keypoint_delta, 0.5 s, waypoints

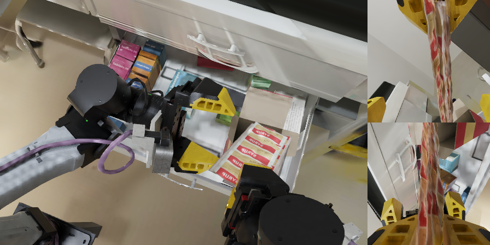R 81 415 52, -5 69 72, -24 69 -68, 18. L 54 453 122, 92 -8 -38, -18 76 -62, 89. Camera 806, 0 95 30, 100 0 0

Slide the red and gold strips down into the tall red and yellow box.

R497478514496518485500506491 L497594542495469482517555550
